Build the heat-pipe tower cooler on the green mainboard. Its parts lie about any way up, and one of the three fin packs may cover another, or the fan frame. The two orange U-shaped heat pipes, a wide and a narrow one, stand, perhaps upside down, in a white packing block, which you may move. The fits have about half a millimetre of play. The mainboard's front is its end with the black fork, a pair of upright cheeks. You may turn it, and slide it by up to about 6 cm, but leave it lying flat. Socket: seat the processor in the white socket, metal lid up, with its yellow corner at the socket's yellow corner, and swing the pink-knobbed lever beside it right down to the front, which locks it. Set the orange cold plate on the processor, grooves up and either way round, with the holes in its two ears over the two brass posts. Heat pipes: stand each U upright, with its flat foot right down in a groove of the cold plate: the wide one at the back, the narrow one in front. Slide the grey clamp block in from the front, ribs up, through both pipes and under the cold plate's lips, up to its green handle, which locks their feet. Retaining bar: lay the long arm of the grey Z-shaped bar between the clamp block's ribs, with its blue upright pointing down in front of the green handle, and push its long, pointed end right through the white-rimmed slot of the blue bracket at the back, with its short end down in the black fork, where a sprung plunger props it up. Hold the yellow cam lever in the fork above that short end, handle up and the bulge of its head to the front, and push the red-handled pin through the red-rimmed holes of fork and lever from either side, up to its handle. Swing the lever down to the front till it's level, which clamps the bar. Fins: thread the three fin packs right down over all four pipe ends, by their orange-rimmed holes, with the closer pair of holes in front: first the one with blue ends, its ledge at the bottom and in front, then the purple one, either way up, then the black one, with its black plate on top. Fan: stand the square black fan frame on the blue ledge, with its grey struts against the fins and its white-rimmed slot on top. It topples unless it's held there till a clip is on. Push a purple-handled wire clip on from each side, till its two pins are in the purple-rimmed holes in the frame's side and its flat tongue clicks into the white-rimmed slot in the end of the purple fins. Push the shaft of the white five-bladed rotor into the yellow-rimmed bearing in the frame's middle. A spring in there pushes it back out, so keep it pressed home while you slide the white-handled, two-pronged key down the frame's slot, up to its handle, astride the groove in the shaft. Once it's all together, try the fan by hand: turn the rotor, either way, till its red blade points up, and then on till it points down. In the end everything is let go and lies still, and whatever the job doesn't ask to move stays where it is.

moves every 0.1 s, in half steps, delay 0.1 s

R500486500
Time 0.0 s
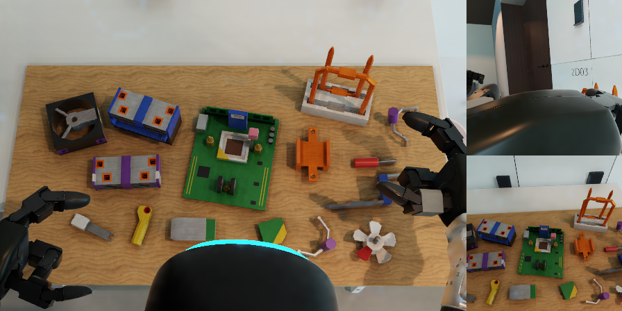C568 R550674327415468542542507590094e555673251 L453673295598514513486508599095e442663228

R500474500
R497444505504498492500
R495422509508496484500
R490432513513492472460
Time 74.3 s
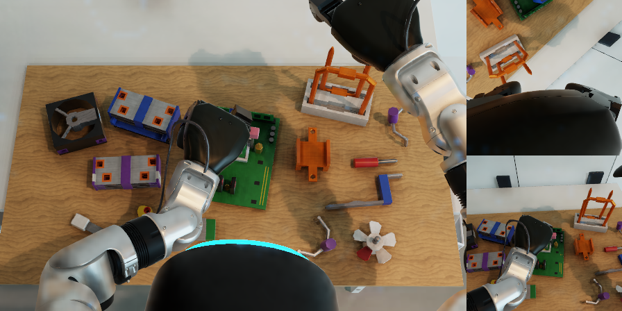C568 R529652355478589540426458552051e566640284 L493704345495588547560465572005e455666285

L493492498
L490486497
L492476496
L493468495
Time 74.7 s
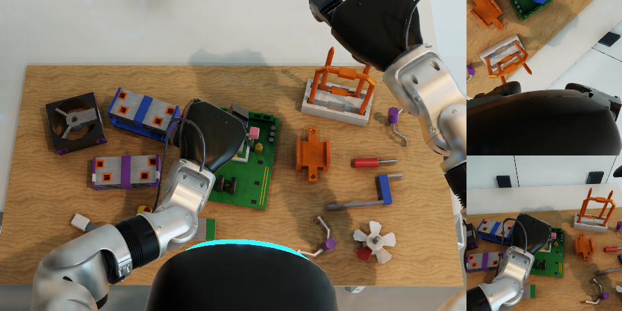C568 R529652355478589540426458552051e566640284 L491702345495588547560465572005e452665285

L493462495
L495460497
L499472498
L503484500
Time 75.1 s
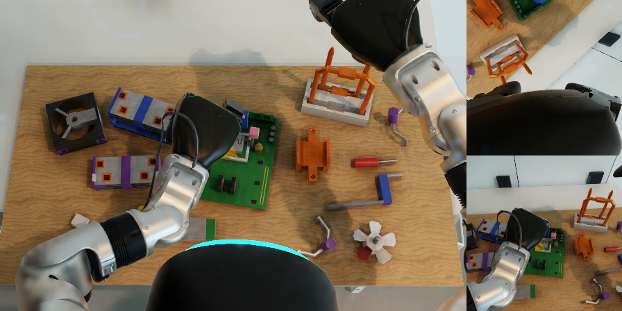C568 R529652355478589540426458552051e566640284 L490696344495588547560465572005e449663285

L501494502
L498496504
L500496503
L500496503
hold
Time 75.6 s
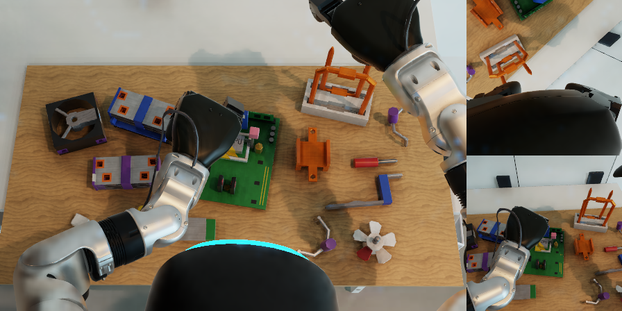C568 R529652355478589540426458552051e566640284 L490696344495588547560465572005e448663285

hold
hold
hold
L499492498
L499484498500504500500
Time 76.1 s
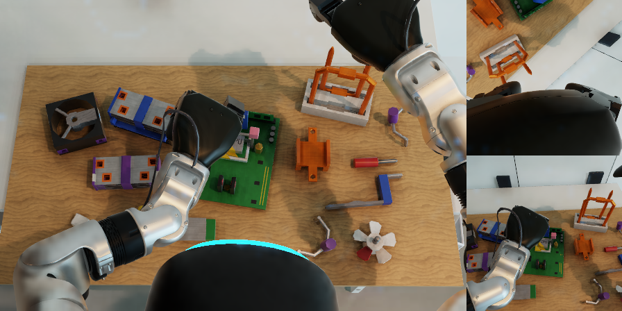C568 R529652355478589540426458552051e566640284 L490695344495588547560465572005e447662286

L504484489494518502500
L509488483488530504500
L516496475481538505540
L518500471478540505540
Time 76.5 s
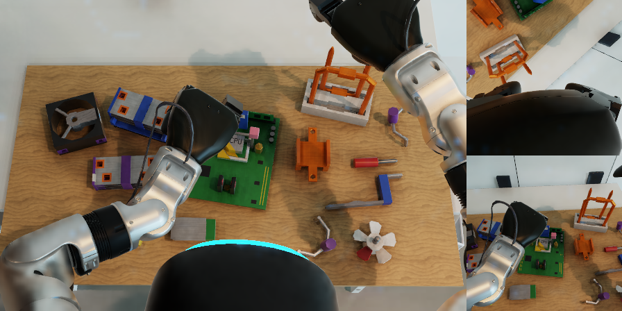C568 R529652355478589540426458552051e566640284 L489693343497589545569469566008e444659286

L518502471478540505535
L515502470480540503525
L516502472480540503517
L513502472480540503512
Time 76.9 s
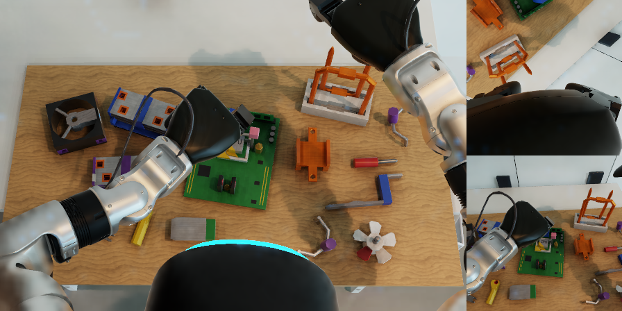C568 R529652355478589540426458552051e566640284 L491692338502594534586480548038e440653288

L512504473480538503509
L509504473478538505507
L508504475479538506506
L507504474479538506505
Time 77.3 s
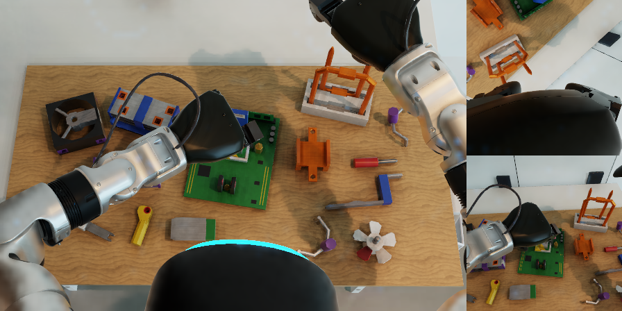C568 R529652355478589540426458552051e566640284 L493693335504597525595488530042e439649291

L506506475480536503505
L509504473478536502505
L510504474478536502500
L510506474478536505500
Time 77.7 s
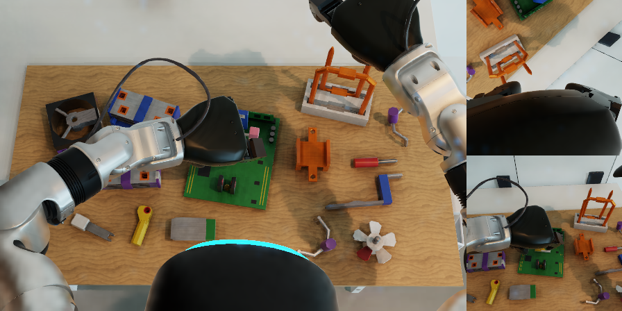C568 R529652355478589540426458552051e566640284 L494694330504599513600496505043e443646295

L507514477480532503500
L503520482484524502500
L500520487487518503500
L501512492490512500500
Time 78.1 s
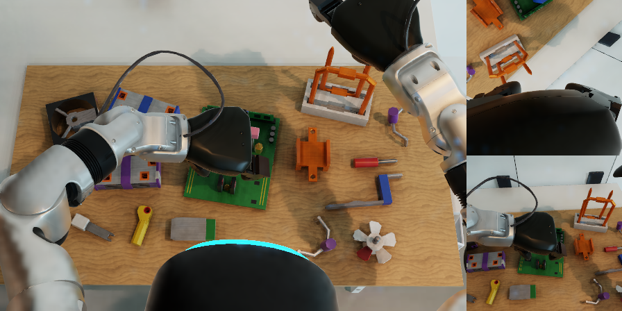C568 R529652355478589540426458552051e566640284 L495696327502600504599499488043e448645298

L500510497493506498500
L503510500
L504510502
L504510502
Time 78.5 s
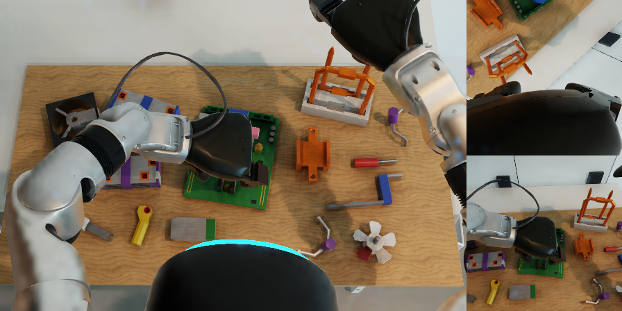C568 R529652355478589540426458552051e566640284 L495699326501600501599500483043e451645299

L503510500
L503506500
L504502499
L504498499
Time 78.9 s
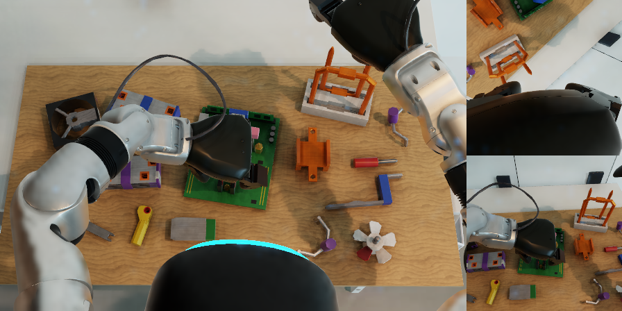C568 R529652355478589540426458552051e566640284 L495701326501600501599500483043e452646299

L504498499
L506498501
L506498501
L504498499
L504496499
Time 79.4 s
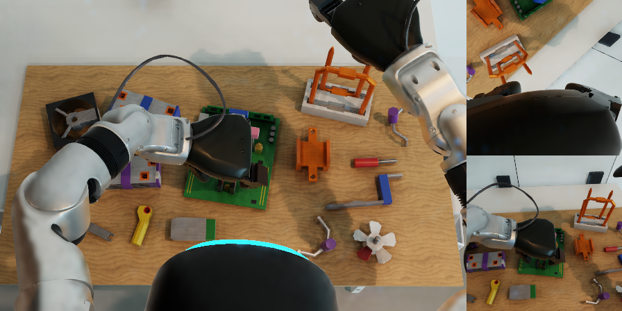C568 R529652355478589540426458552051e566640284 L495701326501600500599499484043e452646299

hold
hold
hold
L500506500
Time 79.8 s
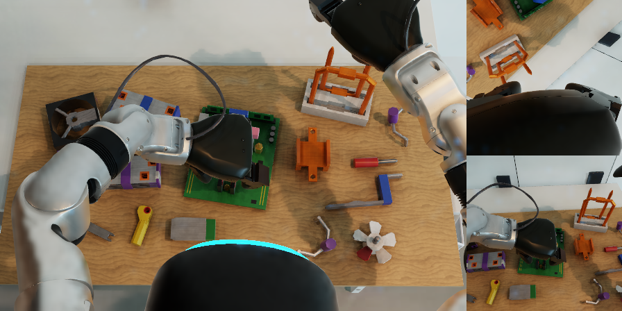C568 R529652355478589540426458552051e566640284 L496701326502600500599498484043e452646299

L500510500
L500512500
L497514500
L497516500
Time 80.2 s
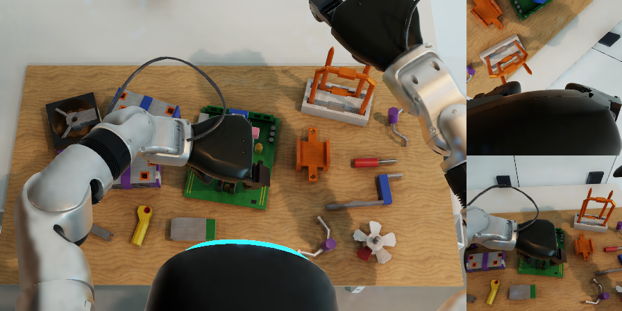C568 R529652355478589540426458552051e566640284 L496702326503600499599497485043e453647299

L497516500
L497510500501500502460
L496506501501500502460
L497504500501500502468
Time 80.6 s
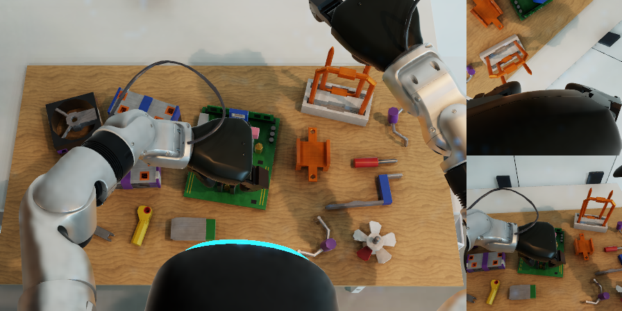C568 R529652355478589540426458552051e566640284 L496704326503600500599497485024e454648299

L499502498501502502481
L499502498501502502481
L499502498501500502481
hold
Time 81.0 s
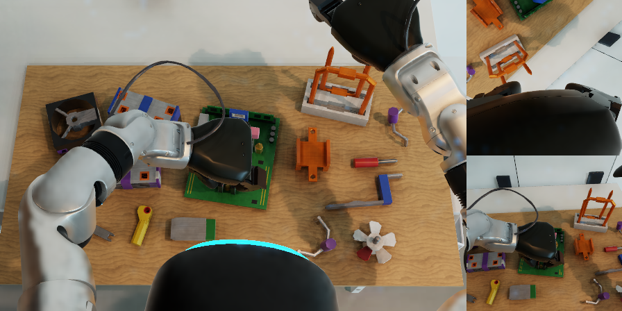C568 R529652355478589540426458552051e566640284 L496704326503600500599497485024e453648298

hold
hold
hold
L503502498498496501490
L508502494498490501490
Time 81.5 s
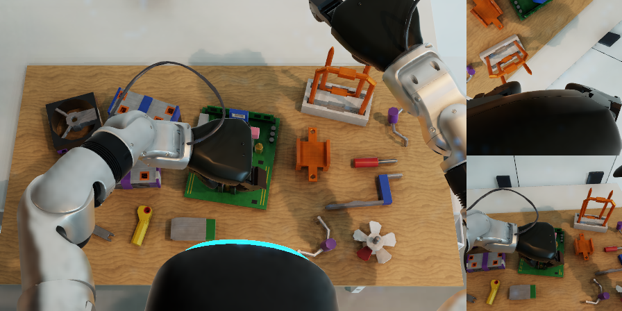C568 R529652355478589540426458552051e566640284 L496704326502600500599498485024e453648298

L511502491499486498490
L515502490499486498490
L518500488499486498490
L520500487498486497490
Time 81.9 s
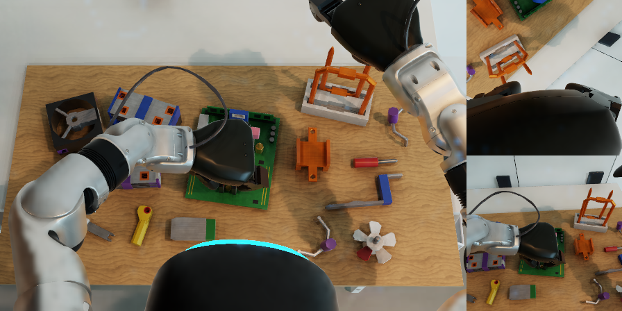C568 R529652355478589540426458552051e566640284 L497704326501600502600499494025e450649297

L520500484498486497490
L520500484498488497490
L520500484498488497490
L520500484496488495490
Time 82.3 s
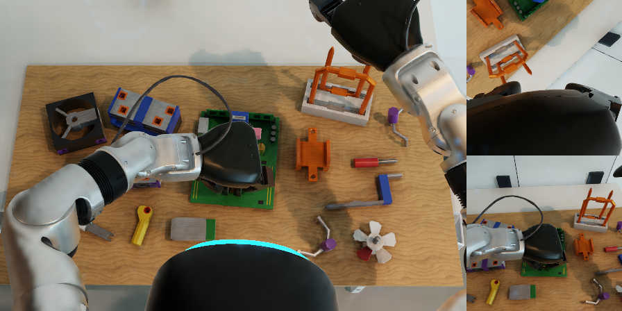C568 R529652355478589540426458552051e566640284 L498704325500600502600500503025e448651295

L520500484496488495490
L520500484496488495490
L522500483498488497490
L522500483498488497490
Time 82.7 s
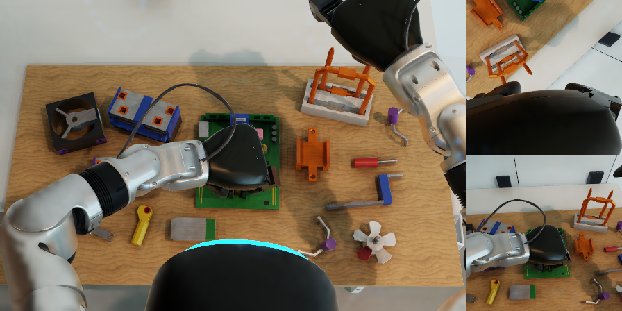C568 R529652355478589540426458552051e566640284 L500704324501600503599499512025e447653293

L521500481498490497490
L521500481498490497490
L519500482498490497490
L520500484498488497490
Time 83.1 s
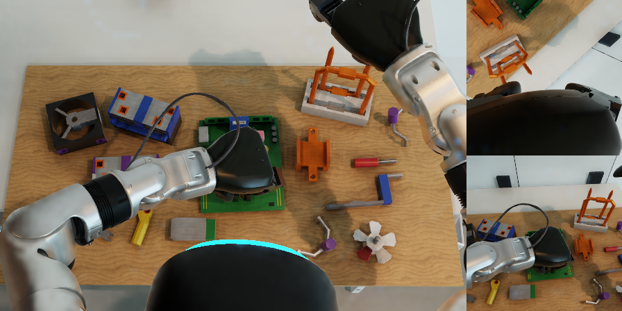C568 R529652355478589540426458552051e566640284 L502704323500600503598499521026e447655292

L522500483498490497490
L522500483498490497490
L521500481498490497490
L521500481499490498490
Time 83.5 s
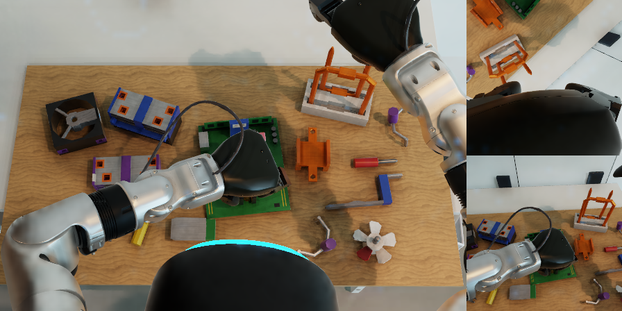C568 R529652355478589540426458552051e566640284 L504704322501600502596499529026e447656291

L521500481499490498490
L522500483499490498490
L522500483498490497490
L521500481498490497490
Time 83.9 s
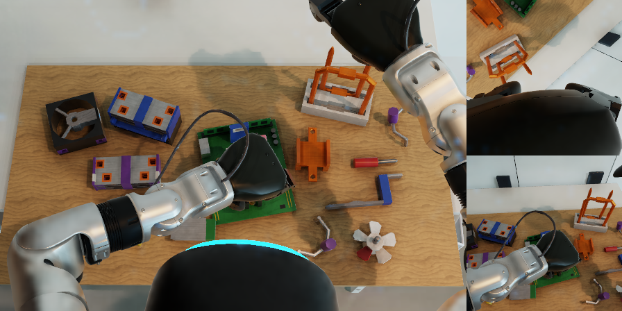C568 R529652355478589540426458552051e566640284 L506704320500600502593499537026e448659289

L521500481499490498490
L521500481499490498490
L516500485
L511500488
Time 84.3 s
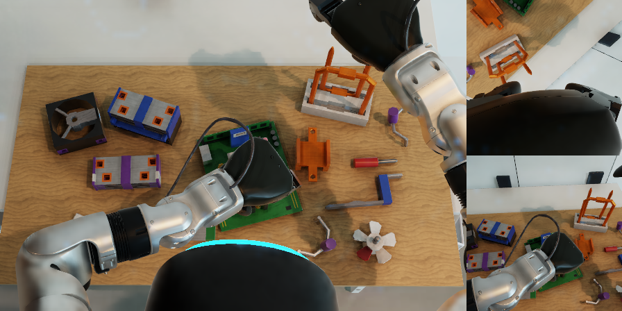C568 R529652355478589540426458552051e566640284 L508704319500600502589499545026e450661288

L508500488
L508500488
L510500487
L510500490
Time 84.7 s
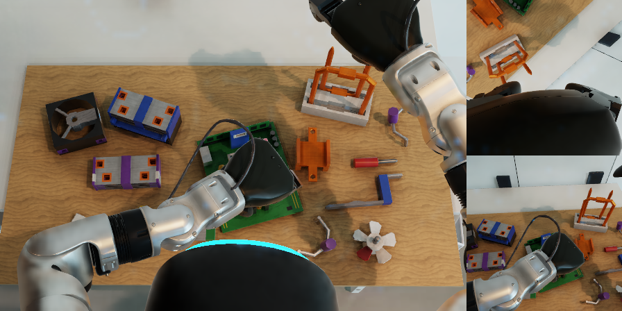C568 R529652355478589540426458552051e566640284 L508704319500600502589499546026e450661288

L508500491
L508500491
L507500492
L505500493
L505500496
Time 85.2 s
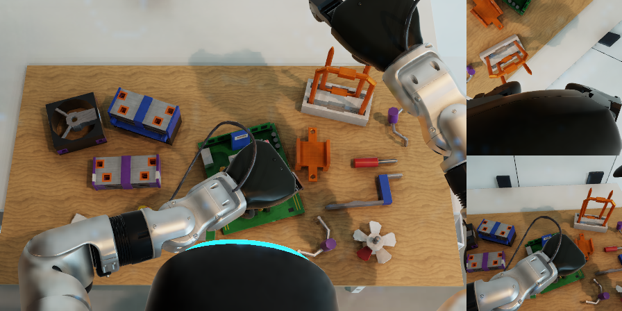C568 R529652355478589540426458552051e566640284 L509704318501600502589499545026e450662288

hold
hold
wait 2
L498500504500498500528
L496500508501498502528
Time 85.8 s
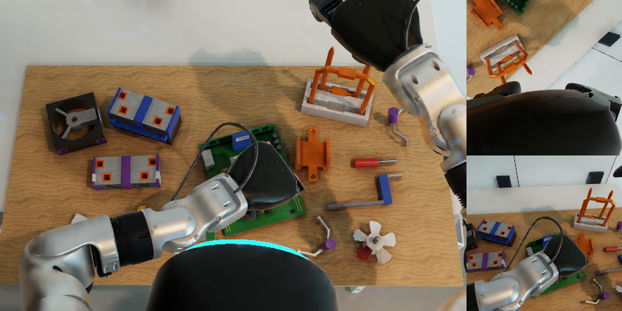C568 R529652355478589540426458552051e566640284 L509704317501600501590498544026e450662288

L496500508501498502521
L489498519504492502514
L488484520504492502510
L488472520504492502507
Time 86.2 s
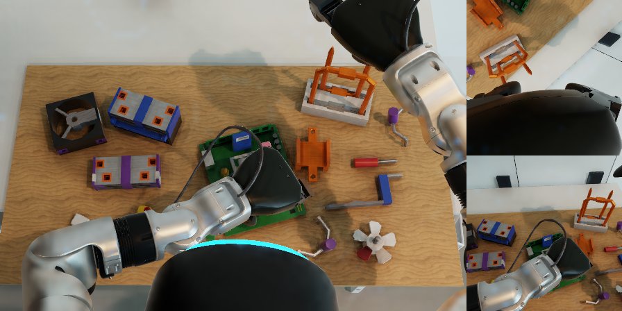C568 R529652355478589540426458552051e566640284 L511704315501600500591499541040e451662288

L489462519504492502506
L487458523504490499505
L487456523504490499505
L489456522504492499505
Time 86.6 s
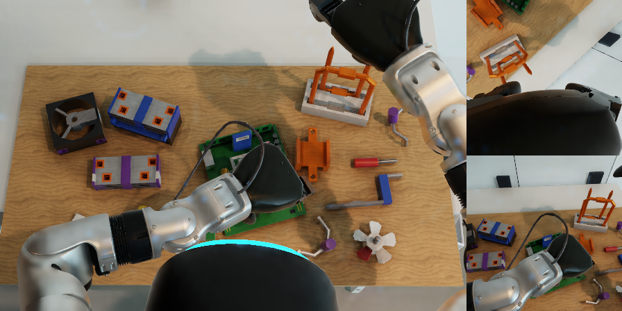C568 R529652355478589540426458552051e566640284 L511700315501600499591499541042e450661288

L492468522506492501500
L490482523506492501500
L489488524506490501500
L490490523506490501500
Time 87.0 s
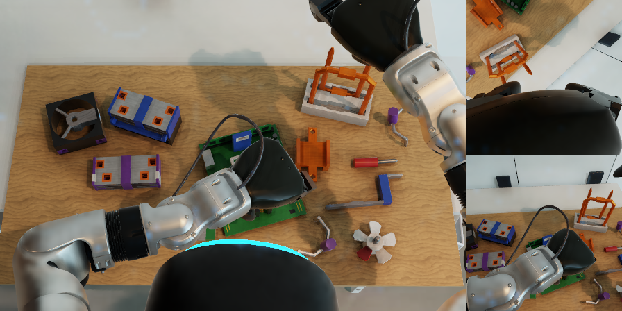C568 R529652355478589540426458552051e566640284 L511696315501600499591499541043e449660289

L490490523506492501500
L490490523506492501500
L491492517504494499500
L493496513
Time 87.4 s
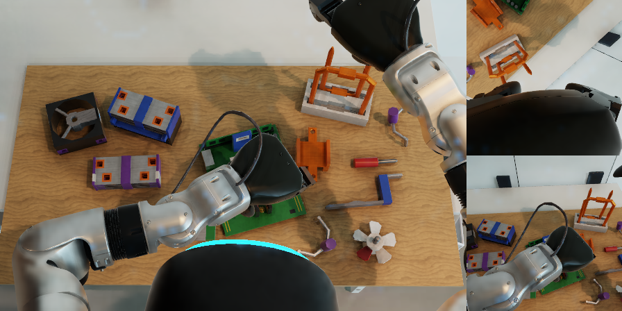C568 R529652355478589540426458552051e566640284 L510695317501600501590499543043e449659289

L496498508
hold
hold
hold
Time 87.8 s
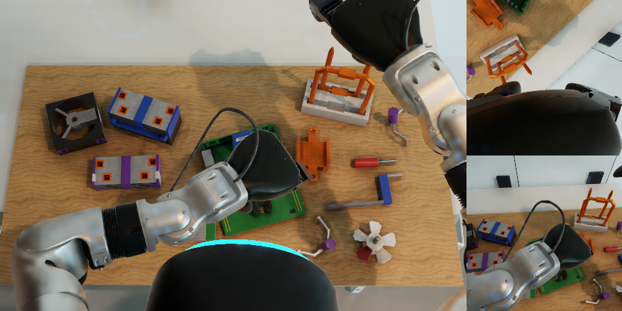C568 R529652355478589540426458552051e566640284 L509695318501600501590498544043e449659290

L500488503501500502500
L499478506501502504500
L500476523506512513500
L500482538509522521500
L499492550510526528461
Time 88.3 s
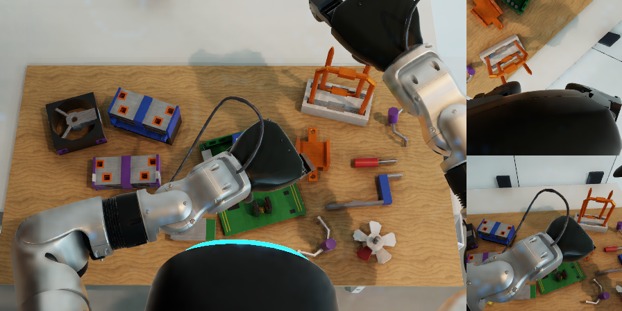C568 R529652355478589540426458552051e566640284 L510690323496600508592501539043e450655293

L497502548508528529461
L496506549509528531474
L494506551509528531490
L494508551509528531500
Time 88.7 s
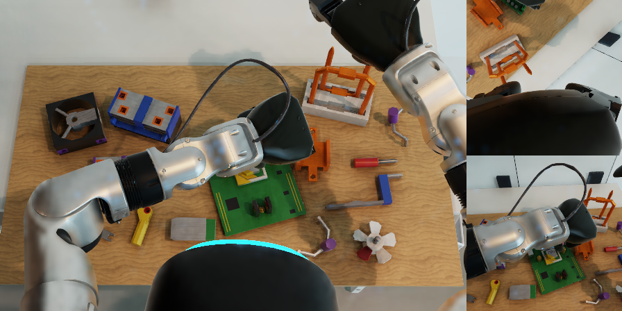C568 R529652355478589540426458552051e566640284 L510689333480596518596515523006e456648299

L493508552510526528500
L492510535506516521500
L490516529504512517500
L492520525504512515500
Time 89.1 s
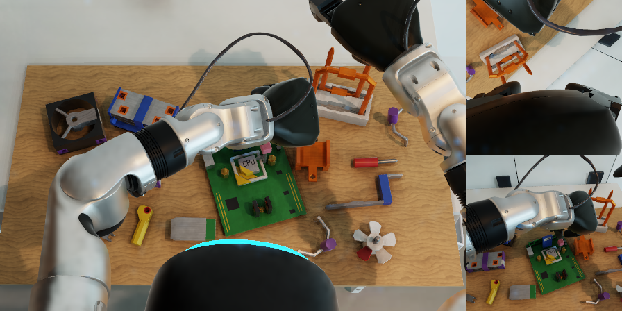C568 R529652355478589540426458552051e566640284 L510690339471592526596526512006e464643302

L492518529507512515500
L490516526506508513500
L489512519503504510500
L490512510501502507500
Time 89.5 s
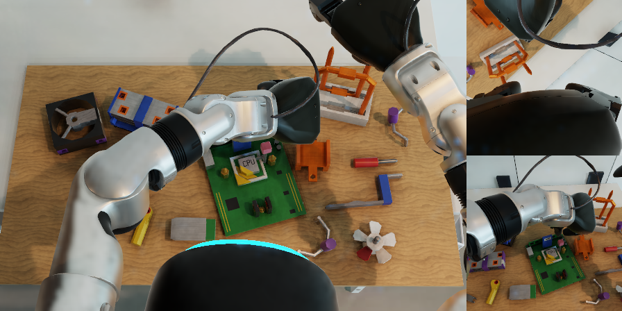C568 R529652355478589540426458552051e566640284 L511692343468589531594532506006e469642302

L494514505
L495514504
L495516504
L494516502
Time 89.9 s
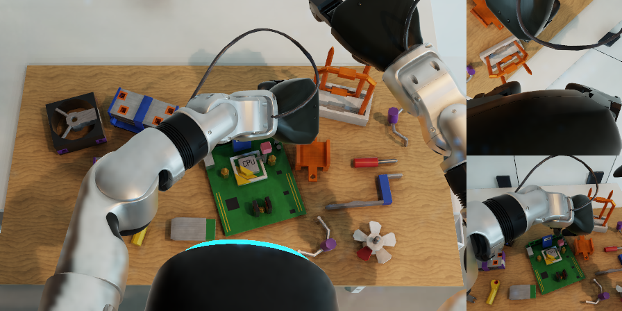C568 R529652355478589540426458552051e566640284 L511694343467589532594533505006e471643302

L493512501
L494508499
L494506499
L493504501
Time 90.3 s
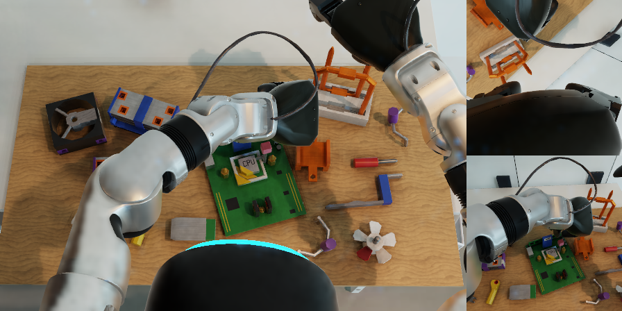C568 R529652355478589540426458552051e566640284 L510696343467589532594533505006e471643301

L496504501
L496504501
L494502502
hold
hold
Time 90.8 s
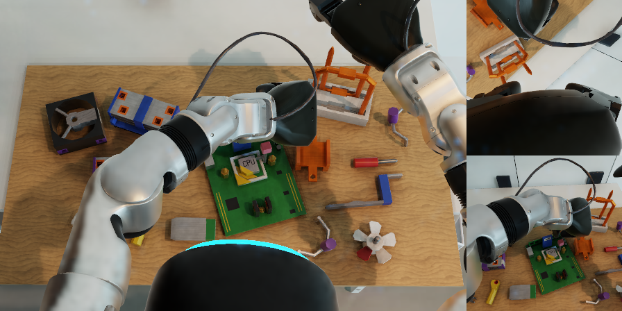C568 R529652355478589540426458552051e566640284 L510696344466588532594534505006e471643301

hold
hold
L501502494
L502506486
L505504481
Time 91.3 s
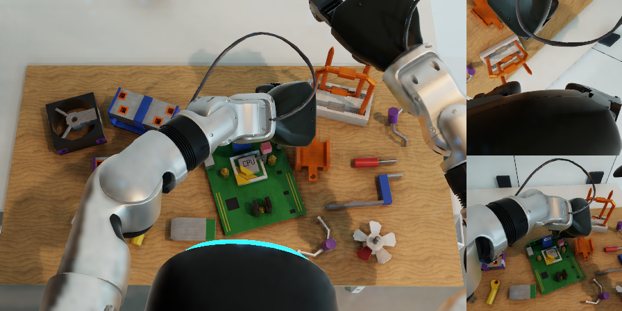C568 R529652355478589540426458552051e566640284 L509697343465588532594535505006e471644301

L509498480
L511494478
L511494478
L513496477
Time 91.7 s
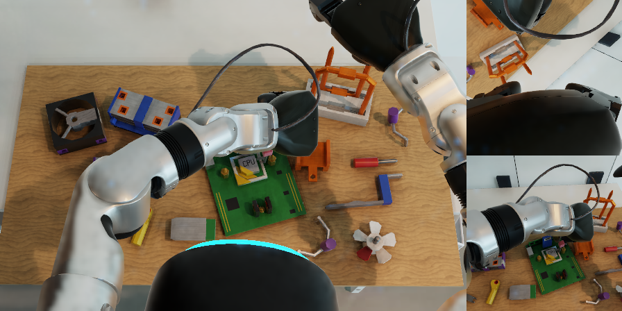C568 R529652355478589540426458552051e566640284 L510696340465588532594535505006e468644301

L511498478
L510498477
L510500477
L510502477
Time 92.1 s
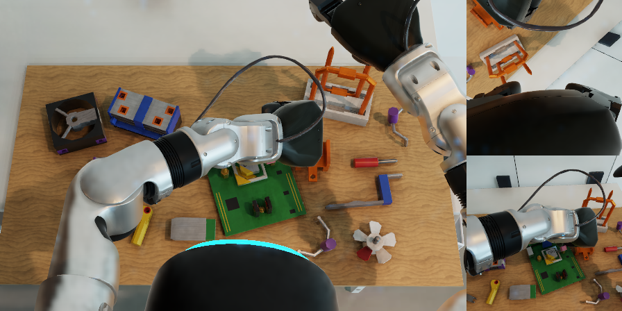C568 R529652355478589540426458552051e566640284 L512696335465588532594535505006e466646301

L509504480
L509504483
L508506484
L508506484
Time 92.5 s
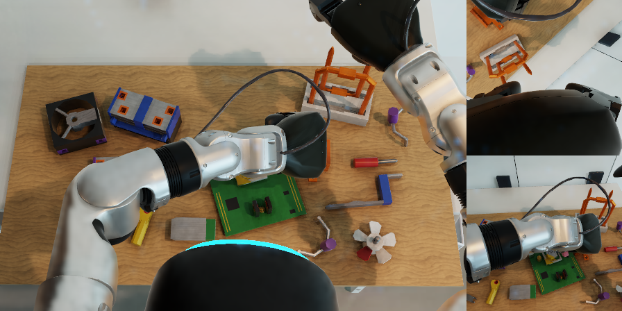C568 R529652355478589540426458552051e566640284 L513698332466589531594534506006e465647300

L508508484
L508510484
L508514484
L508516484
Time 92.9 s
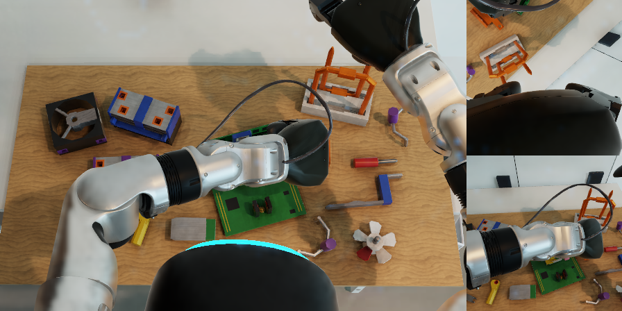C568 R529652355478589540426458552051e566640284 L514699330466589531594534506006e465649300

L508516484
L507516487
L506514488
L505512491
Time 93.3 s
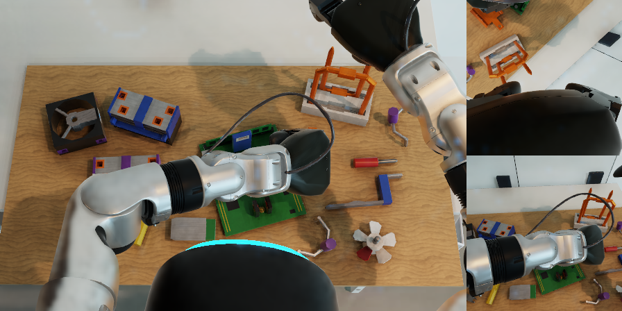C568 R529652355478589540426458552051e566640284 L514702328466589531594534506006e465651299

L504512492
L504514492
L505514493
L503510495
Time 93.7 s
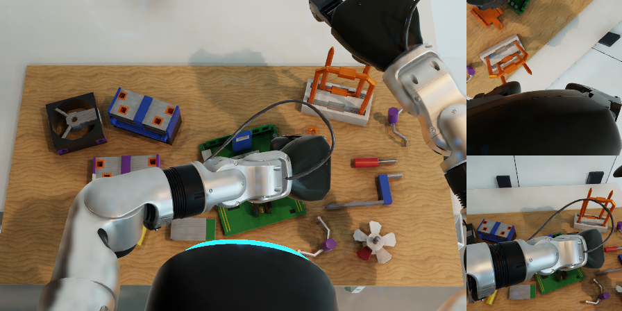C568 R529652355478589540426458552051e566640284 L515704327466588531594534506006e466652298

L505506496
L505502496
hold
L503502498
